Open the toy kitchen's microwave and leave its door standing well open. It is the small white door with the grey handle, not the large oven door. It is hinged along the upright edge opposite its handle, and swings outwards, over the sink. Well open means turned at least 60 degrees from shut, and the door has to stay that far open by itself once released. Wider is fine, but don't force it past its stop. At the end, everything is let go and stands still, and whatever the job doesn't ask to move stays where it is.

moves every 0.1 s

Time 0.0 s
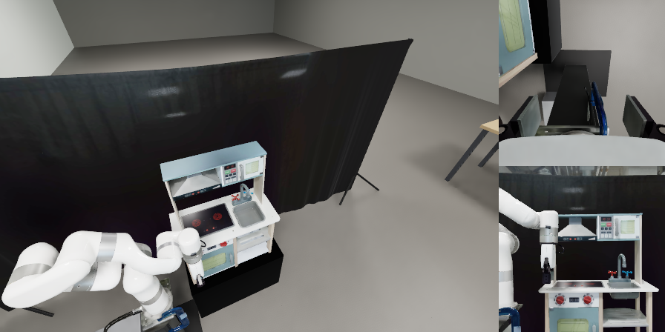C540 R442749361499600496459503591089e348650326

R502497504502499499460
R505494508504497498460
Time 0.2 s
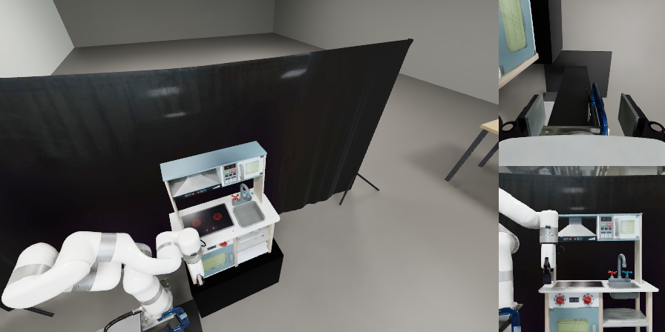C540 R442748362500600498458502590070e348650325

R512486518509494495460
R517479527512492492480
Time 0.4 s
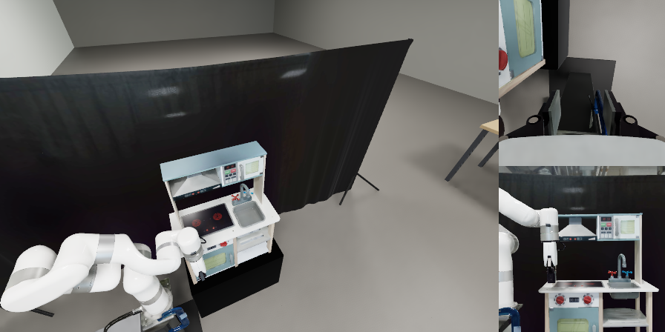C540 R445745367504600505453498588046e348651323

R523470535517490490492
R528465541520487488500
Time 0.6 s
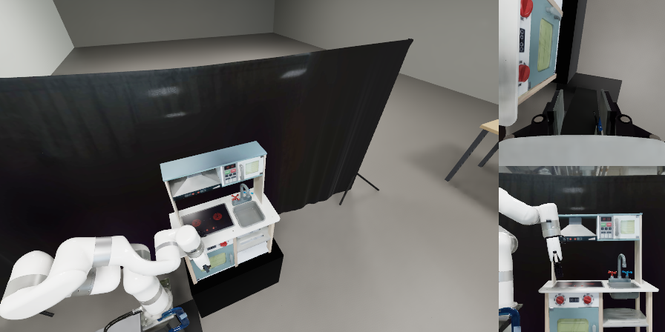C540 R450739375511598519445491583041e349652319

R530462543522487488500
R529462543522486488500
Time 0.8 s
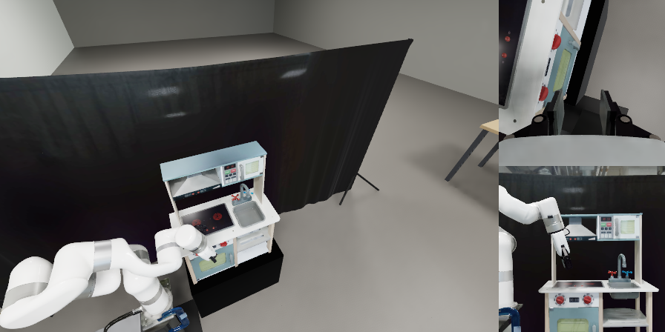C540 R457730384518592536435484574041e352651314

R529462542522486489500
R528462542522486489500
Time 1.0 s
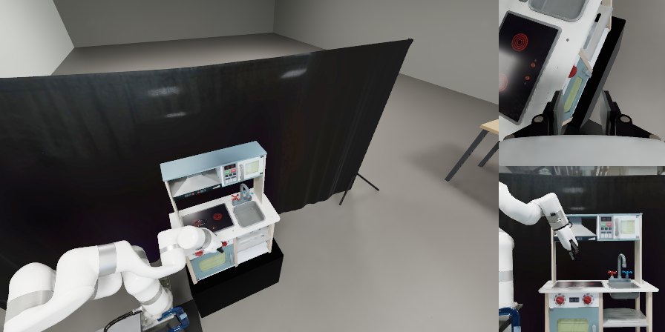C540 R463722393522583552426480564041e359649309

R529463542522486489500
R528464543521486490500
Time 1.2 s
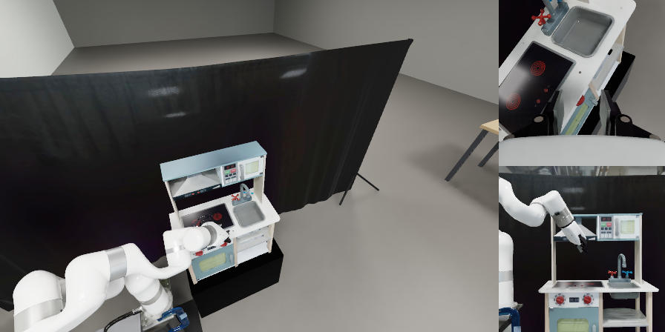C540 R470713401523571567418478552041e370648303

R527465544521486490500
R527464546522485490500
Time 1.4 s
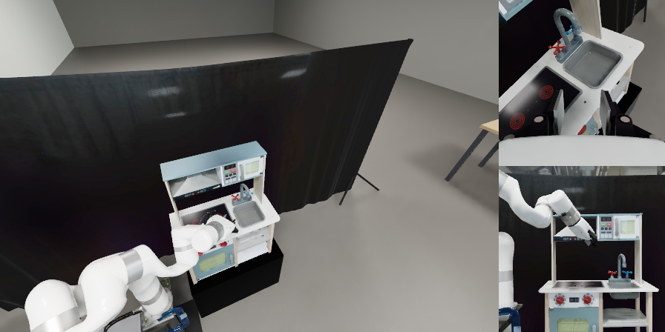C540 R476705410522558579411479540041e384648297

R526465547522485490500
R526465548522485490500
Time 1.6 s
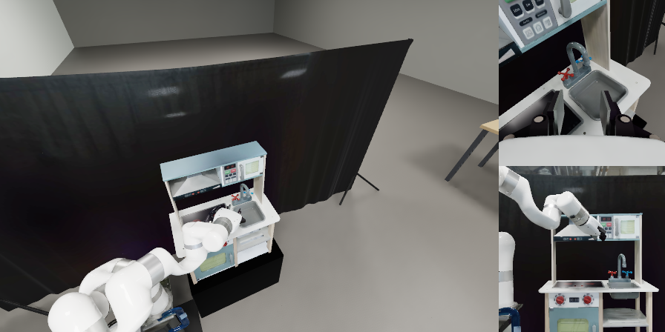C540 R482698419517543588405483527041e401652292

R522467551522485491500
R521468552523485492500
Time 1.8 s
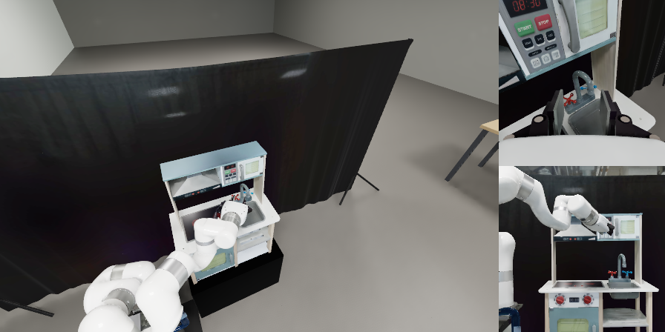C540 R487691429511528595402489514041e419659290

R515475548520487493500
R512481544518489494500
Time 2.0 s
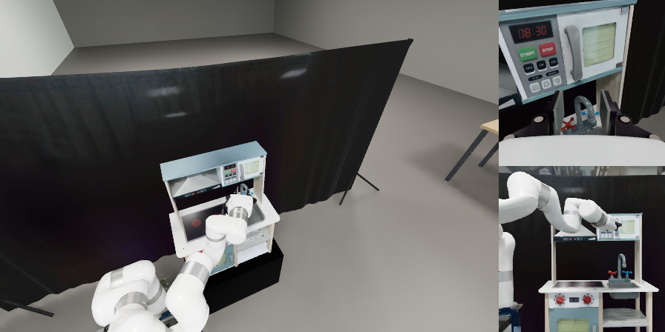C540 R490686438504515599400494504041e434669291

R505487537514490495500
R503492530512493498500
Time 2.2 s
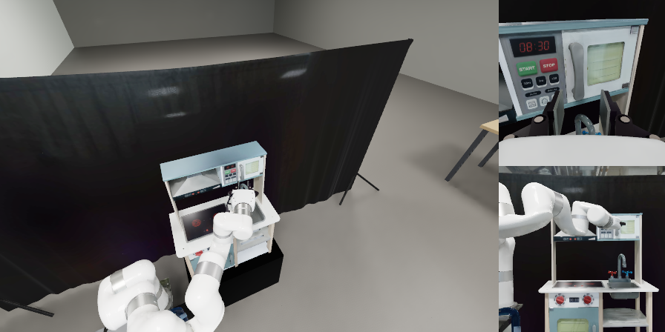C540 R491684445498506600400498498041e444677294

R502496520508496499500
R500499513505497500500
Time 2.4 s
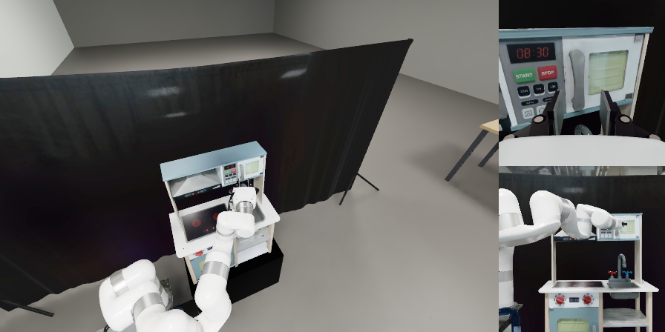C540 R491683449495501600400499495041e449682296

R500500506
hold
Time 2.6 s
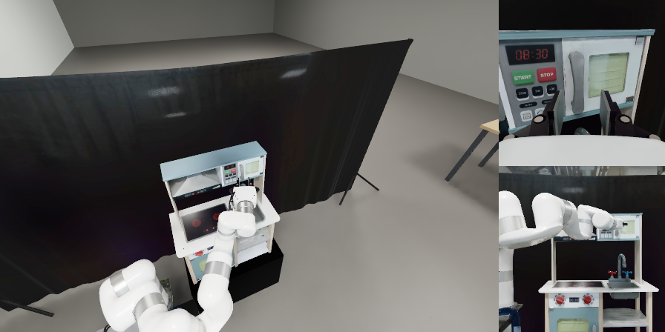C540 R491683450494500600400499494041e450683297

hold
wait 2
R499500504
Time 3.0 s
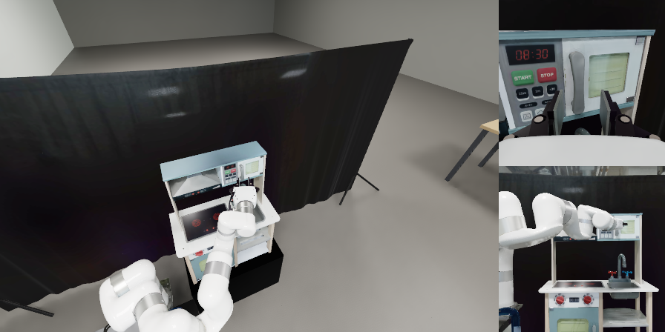C540 R491683450494500600400499494041e450684297

R499500509
R496500519
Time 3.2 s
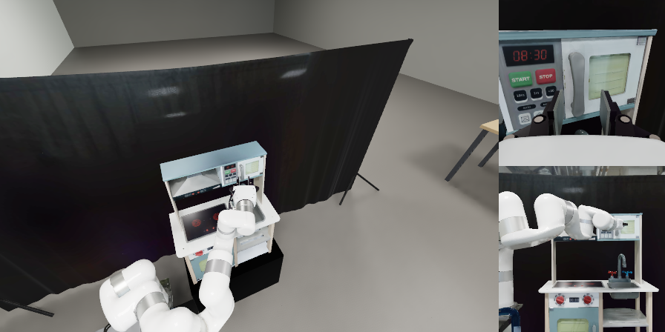C540 R491683453495500600400499495041e452684299

R495501525
R493500526
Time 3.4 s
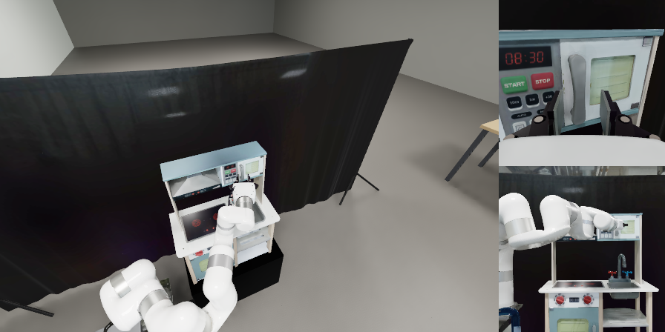C540 R490683458495500600400500495041e454684303

R495500522
R497500515
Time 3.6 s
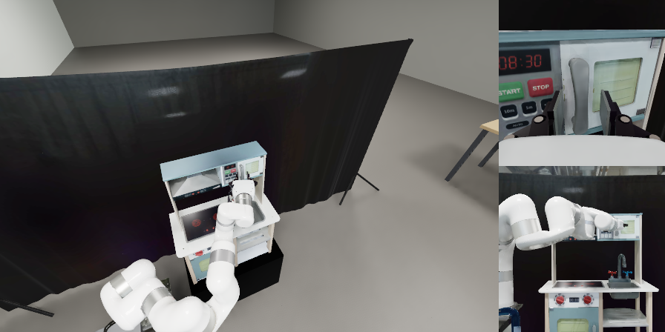C540 R489683462494500600400499494041e457685306

R498500509
R500500504
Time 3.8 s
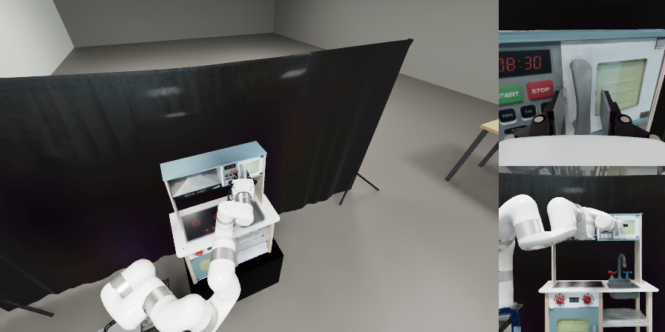C540 R488683463494500600400499494041e457685308

hold
hold
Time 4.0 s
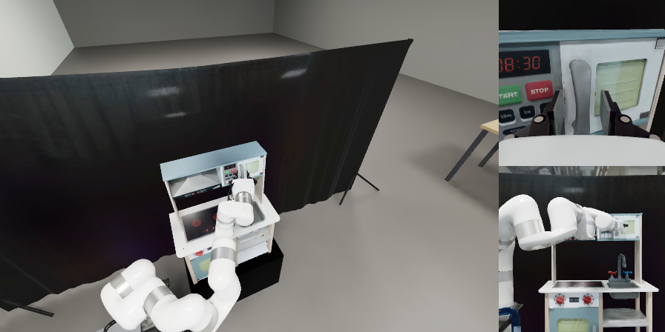C540 R488683463494500600400499494041e458685308

hold
R500500500500500500469
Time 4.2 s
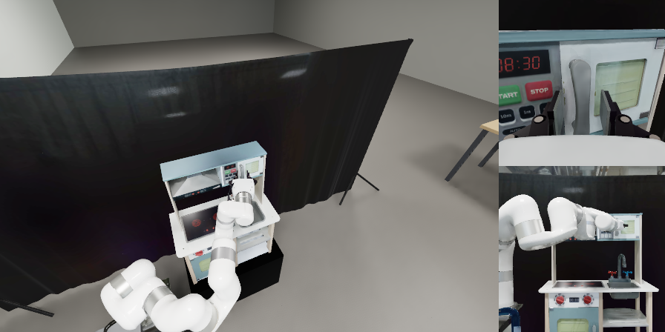C540 R489683463494500600400499494037e458685308

R500500500500500500469
R500500500500500500478
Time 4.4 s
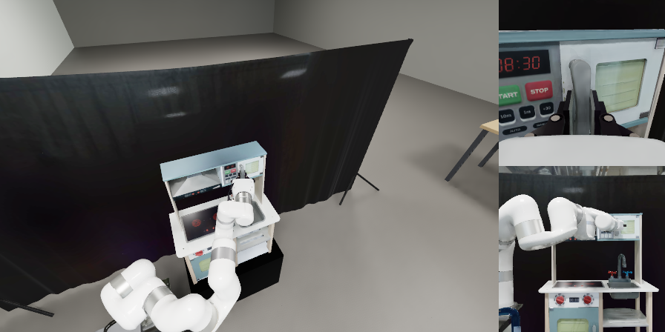C540 R489683463494500600400499494016e458685308

R500500500500500500494
R500500500500499500495
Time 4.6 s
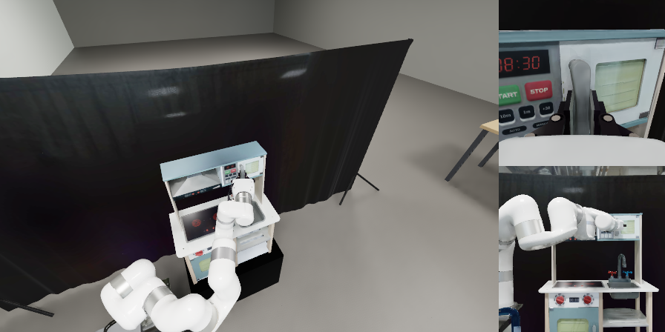C540 R489683463494500600400500494015e458685308

R500500500500499500495
R501500500500500500495
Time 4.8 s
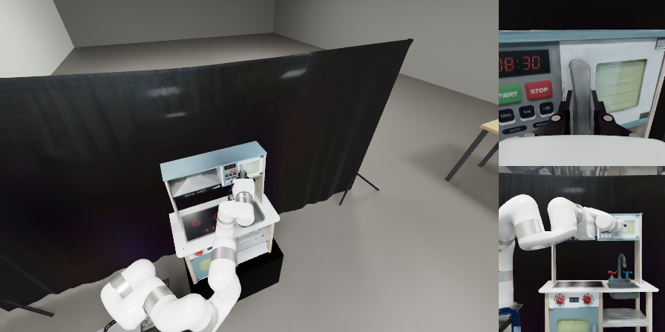C540 R489683463493500600400500493015e458685308

R500500500500500500505
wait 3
R501500499
R502500498
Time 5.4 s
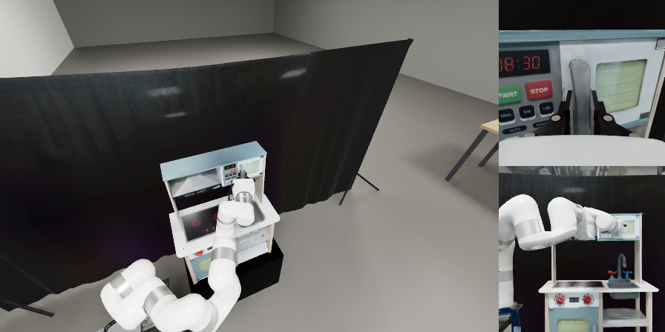C540 R489683463493500600400500493015e458685308

R504500496
R505500493
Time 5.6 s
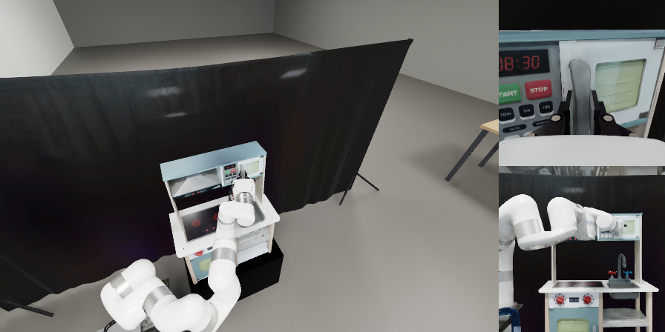C540 R489683462493500600400500493016e457685307

R508500490
R511500489
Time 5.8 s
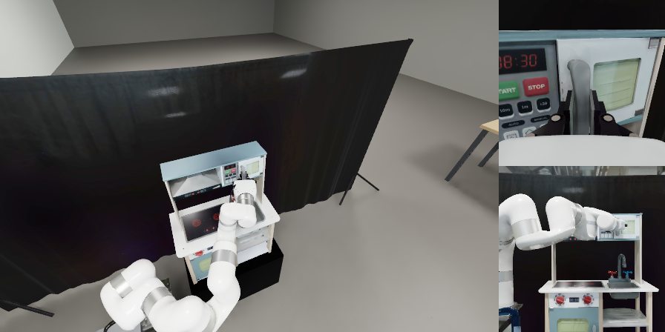C540 R491683461493500600400500493016e456684306

R514500488500500500500
R517500486500499500500
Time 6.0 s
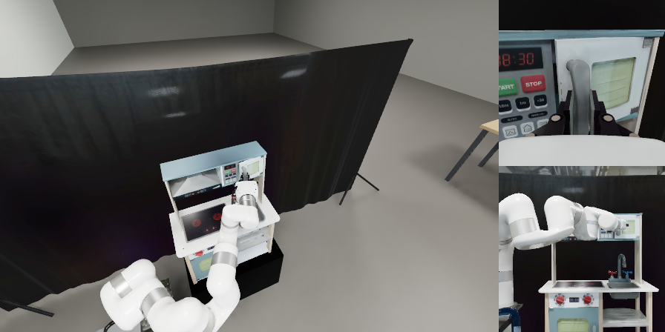C540 R493683458492499600400500492016e455684305

R522500484499498500500
R526500484499498500500
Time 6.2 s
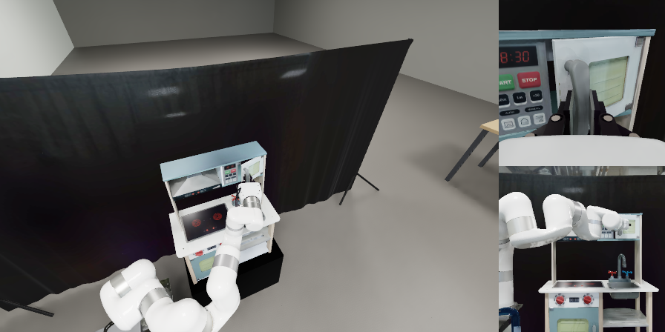C540 R496683456489500599401499489016e454683304

R530500485500497499500
R532500487500496500500
